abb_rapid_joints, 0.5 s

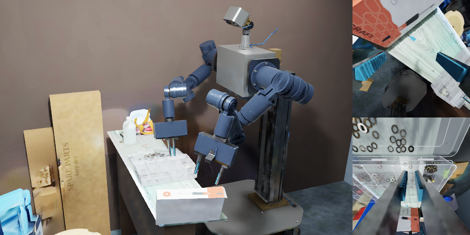R joints 159 -119 17 42 63 -76 -21, 409 66 72, 2 31 -95, -100 4 -1, 14. L joints -117 -120 84 -127 39 128 -13, 390 426 132, 30 -1 -95, 62 -75 20, 92. Camera 952 1616 860, -32 -88 -34, -94 34 0
T_ROB_R: MoveAbsJ [158.8,-119.1,17.4,41.7,63.1,-76.2,-21.4], vmax, fine, tool0;
T_ROB_R: g_MoveTo 13.5;
T_ROB_L: MoveAbsJ [-117.4,-119.7,84.0,-127.1,39.0,128.1,-13.4], vmax, fine, tool0;
T_ROB_L: g_MoveTo 91.7;

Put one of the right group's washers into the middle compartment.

T_ROB_R: MoveAbsJ [159.3,-118.6,17.8,44.4,61.9,-79.5,-11.5], vmax, fine, tool0;
T_ROB_R: g_MoveTo 21.2;
T_ROB_L: MoveAbsJ [-117.0,-120.1,84.3,-127.3,39.2,128.0,-13.5], vmax, fine, tool0;
